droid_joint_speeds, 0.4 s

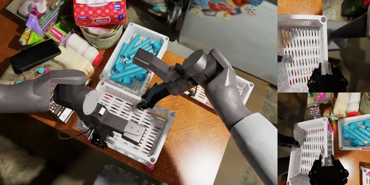R joints 93 4 -111 -57 70 36 60, 414 118 203, -32 49 -81, 93 2 -36, 33. L joints -123 62 130 -129 -53 48 -51, 255 162 206, -15 -25 -96, -99 -1 16, 32. Camera 172 17 1018, 30 14 -94, 43 -90 0

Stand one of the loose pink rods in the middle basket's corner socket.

[0.05, 0.02, 0.02, -0.04, 0.01, 0.04, 0.02, 0.52, -0.08, 0.02, -0.02, -0.01, 0.00, 0.03, -0.09, 0.53]
